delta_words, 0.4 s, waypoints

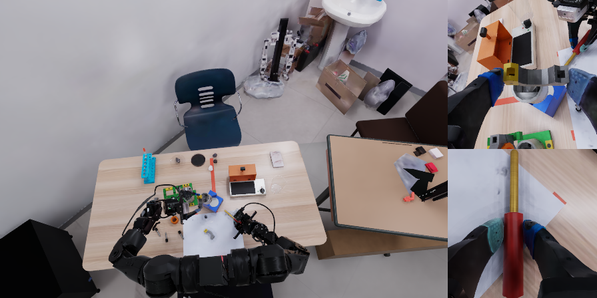R 35 1236 288, -50 75 44, 66 0 75, 18. L -134 1038 321, 90 35 25, 6 47 -88, 58. Camera 1251, -2 87 50, 100 2 0

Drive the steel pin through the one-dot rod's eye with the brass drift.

R right 1 down 1 near 2 ccw 1 close 18 L left 22 up 25 near 12 tipnear 2 ccw 15 tipright 7 close 41
